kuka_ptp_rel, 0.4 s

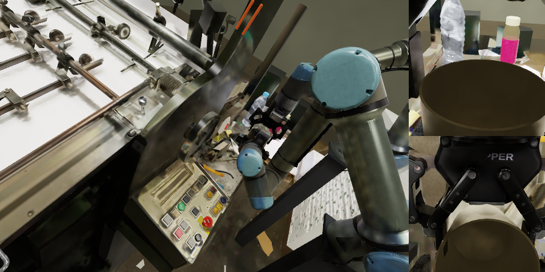R joints 122 -64 102 -128 -90 118, 430 115 34, 0 -1 -100, 100 9 0, 88. L joints 79 -35 130 -223 -154 -130, 431 113 -9, 8 -94 -34, -100 -8 0, 79. Camera 441 919 479, 19 -78 -60, -78 -49 39

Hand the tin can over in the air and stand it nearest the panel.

R: PTP_REL {A1 -5.46, A2 -9.71, A3 6.11, A4 3.65, A5 -0.07, A6 -5.48}
L: PTP_REL {A1 0.42, A2 1.13, A3 -0.33, A4 -0.26, A5 -0.25, A6 0.73}
L: GRIP(39.1)
